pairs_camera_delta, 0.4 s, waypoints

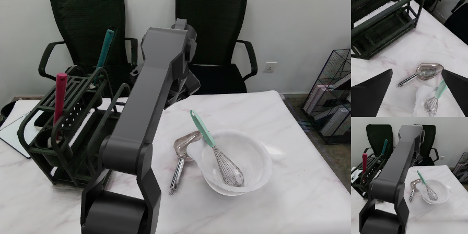R -40 -20 554, -20 35 92, 75 -55 37, 86. Camera 642, 1 -71 -70

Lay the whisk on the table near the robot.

position x=+108 y=+31 z=+13 rotation rx=-3.3 ry=-0.9 rz=-2.2 grip=+1
